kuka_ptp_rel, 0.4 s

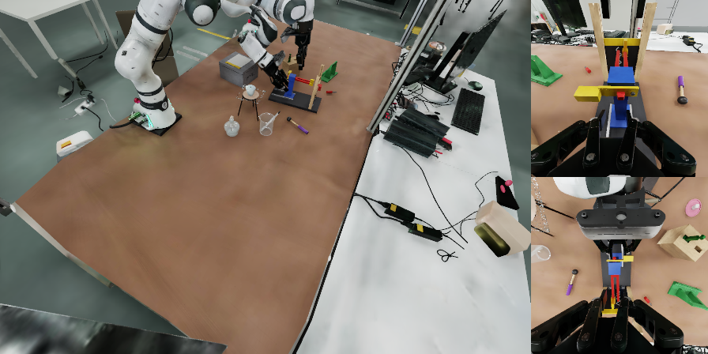R joints 28 39 27 -79 -26 120 -126, 517 21 214, 14 2 -99, -13 99 0, 30. L joints 63 -69 -120 -114 -8 164 -84, 458 23 64, 78 11 -62, 15 -99 1, 45. Camera 860 -1147 876, -22 54 -81, 89 46 7

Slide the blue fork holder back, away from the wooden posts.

R: PTP_REL {A1 -0.07, A2 0.00, A3 0.06, A4 0.00, A5 0.00, A6 0.00, A7 0.00}
R: GRIP(29.9)
L: PTP_REL {A1 0.01, A2 0.06, A3 -0.04, A4 -0.09, A5 -0.13, A6 0.25, A7 0.25}
L: GRIP(4.6)
